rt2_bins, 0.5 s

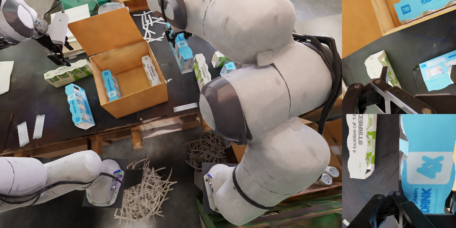R 618 -66 281, -2 0 -100, -33 94 0, 53. L 531 469 275, 11 -3 -99, -99 -8 -11, 88. Camera 43 -70 825, 35 5 -94, 4 -100 -4

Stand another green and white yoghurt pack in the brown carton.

0 115 183 132 128 127 137 215 157 178 126 132 137 170 1
